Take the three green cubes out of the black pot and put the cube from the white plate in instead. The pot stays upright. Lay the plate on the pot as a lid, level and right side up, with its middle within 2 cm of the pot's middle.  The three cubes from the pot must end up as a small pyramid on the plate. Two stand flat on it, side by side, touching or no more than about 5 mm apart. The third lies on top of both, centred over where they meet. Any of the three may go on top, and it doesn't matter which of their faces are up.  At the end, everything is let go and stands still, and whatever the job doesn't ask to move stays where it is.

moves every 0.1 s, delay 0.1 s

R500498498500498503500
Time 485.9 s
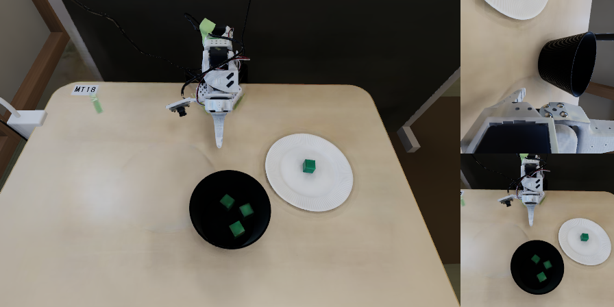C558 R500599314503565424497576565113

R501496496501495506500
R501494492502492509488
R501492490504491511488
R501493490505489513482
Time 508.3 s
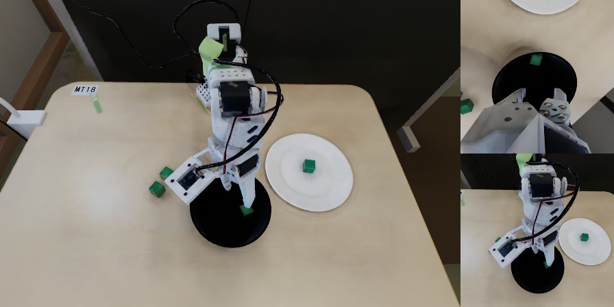C558 R507592288503596473434523572036

R507496499
R504496499
R503496499
R502496499
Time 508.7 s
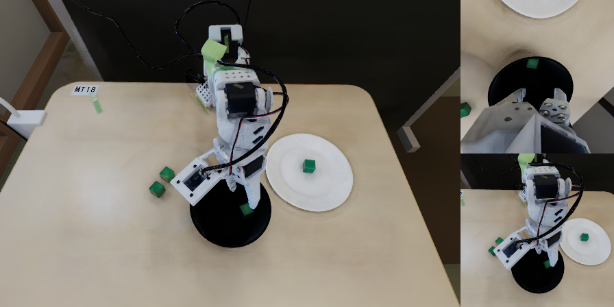C558 R509592287504596472435524572036

R503495499
R502496499
R502497499
R501497499
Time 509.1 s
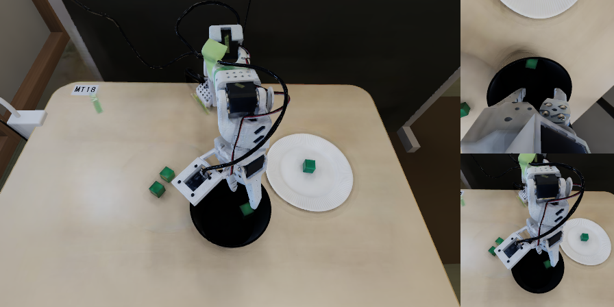C558 R509592287504596472434524572036

hold
hold
hold
hold
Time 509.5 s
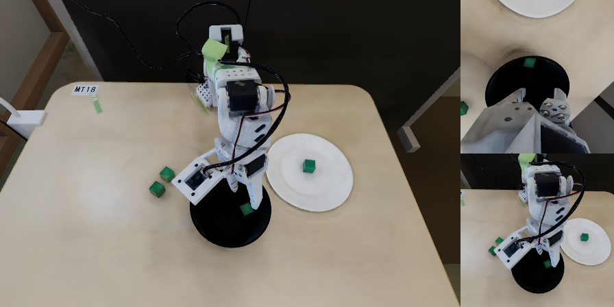C558 R509591287504595470434525571036

R501511502504499501500
R503522504509499501500
R504530506513498502500
R505533506514497502500
R504527505511497502500
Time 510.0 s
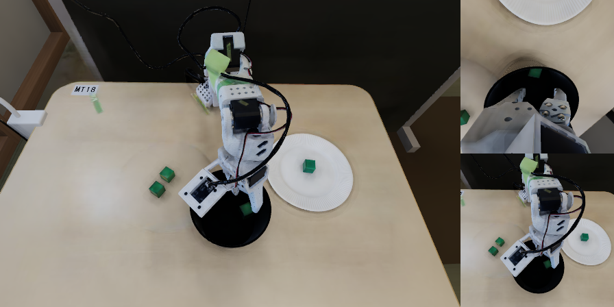C558 R510599288503598482433515572036

R503522503508498502500
R502517502506499501500
R502516502506499501500
R501509502503499501500
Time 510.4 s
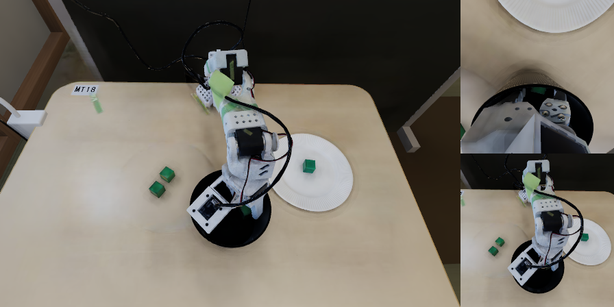C558 R511608289502600491431507572036

R501504501
R500501501500499500463
R500501501500499500463
R500501501501500500474
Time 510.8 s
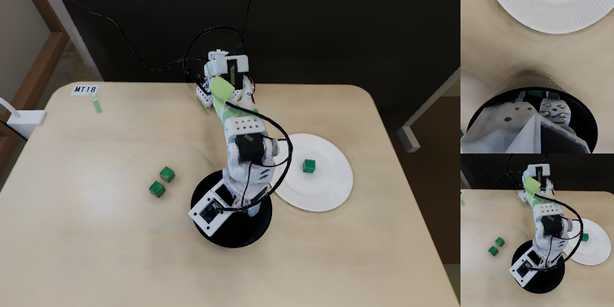C558 R512609289501600494431506572023

R500501501501500500481
R500501501500499500481
R500500500500500500481
R496491499497502499490
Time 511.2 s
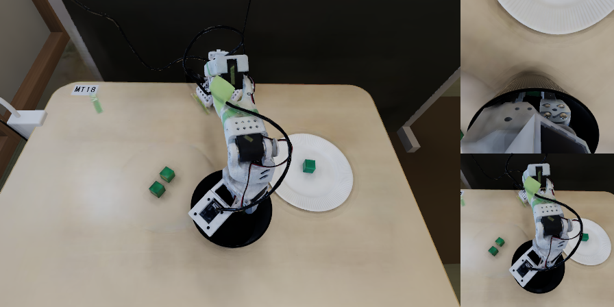C558 R512609289501600494431505572019

R492480496493503499490
R490469494488504498490
R489464492484505498490
R485461494483503498490
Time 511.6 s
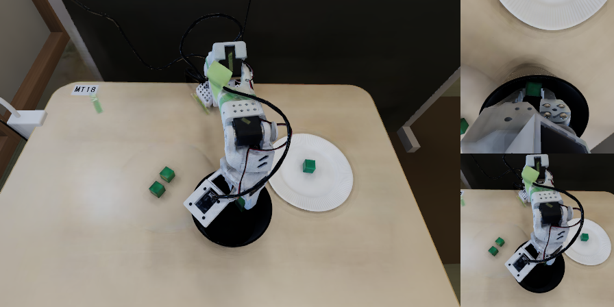C558 R510601288503599484433514573019

R483459497484501500490
R476470507491495504490
R470481516499490507490
R476490514502493506490
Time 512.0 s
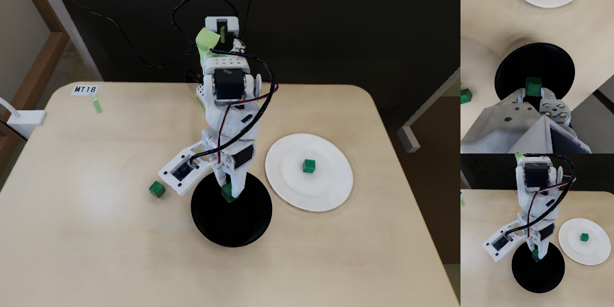C558 R503588288502594467429525566019

R477497516504492506490
R473503522507488507490
R481501516504494504490
R483503516504494503490
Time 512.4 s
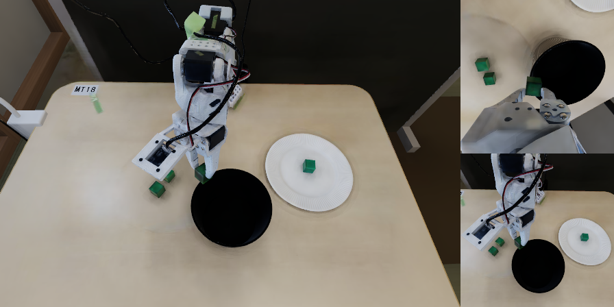C558 R494587295498596473419514557019

R478508521506489505490
R477514525508488504490
R480518526509488503490
R487512517506492501490
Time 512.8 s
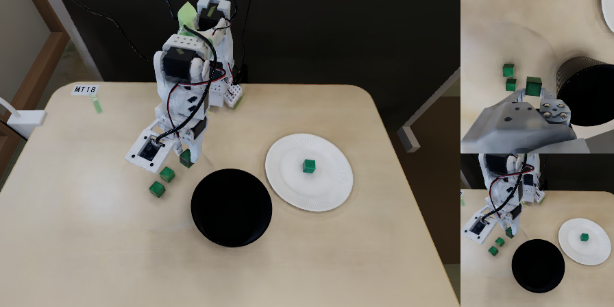C558 R487592305496599485410503543019

R489515515505494501490
R489522517506491500490
R489522518506493500490
R492518514505495499490
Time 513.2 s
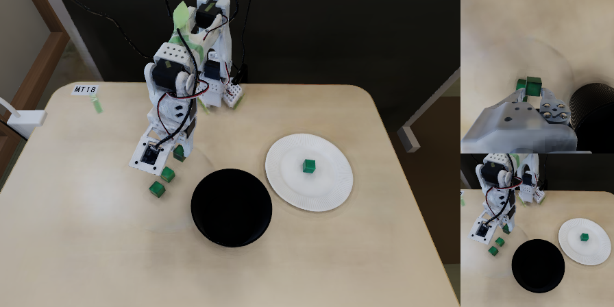C558 R482600311497600494405499531019

R495516510504496499490
R496514508503497499490
R496512508503497499490
R497511507502498499490
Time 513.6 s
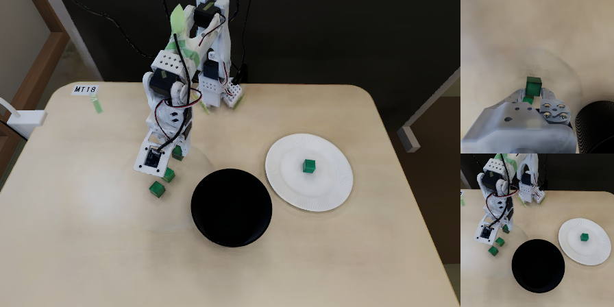C558 R481605315498600497403499524019

R498507504
R498506503
R498508502
R499509502
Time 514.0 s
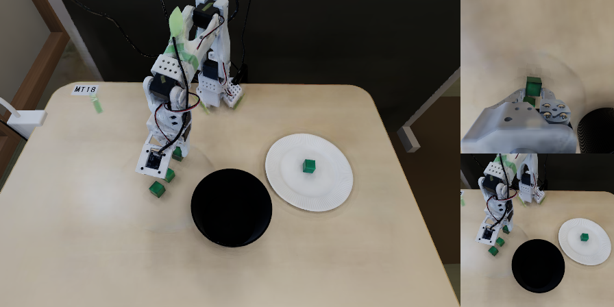C558 R480608316498600498403499523019

R499509502
R499508502
R499505502
R499503501
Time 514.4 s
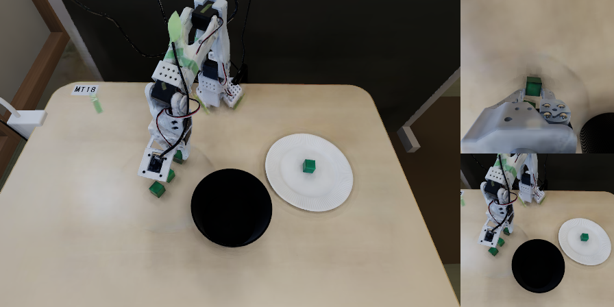C558 R480610316498600498403499523019

R499502501
R499501501
R499501501
R498501501
hold
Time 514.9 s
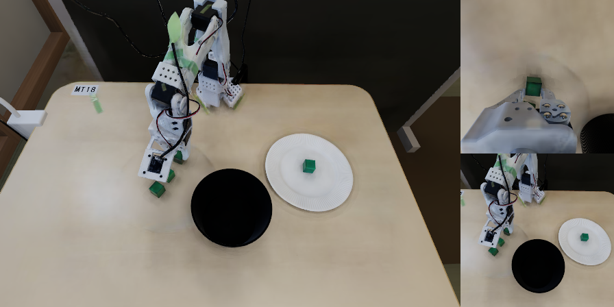C558 R480611316498600498403499523019

hold
hold
hold
R500501500500499500515
R500501500500499500515
